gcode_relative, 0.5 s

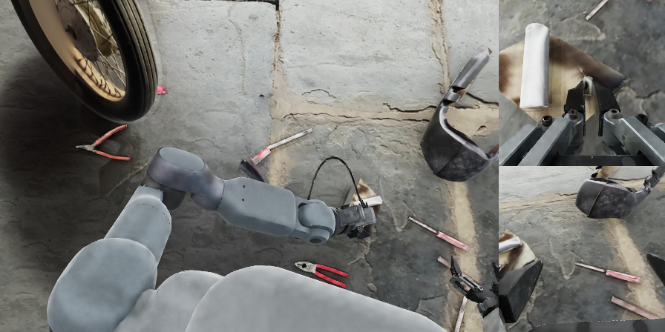R 313 -464 274, 81 13 -58, 15 -99 -2, 101. L 361 -225 124, 32 -57 -75, -87 -48 0, 8. Camera 102 53 1207, 28 9 -96, 31 -95 0

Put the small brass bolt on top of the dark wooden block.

T2 G91 G1 X0.1 Y-0.3 Z0.0 A-0.2 B-0.1 C0.0 S23.3
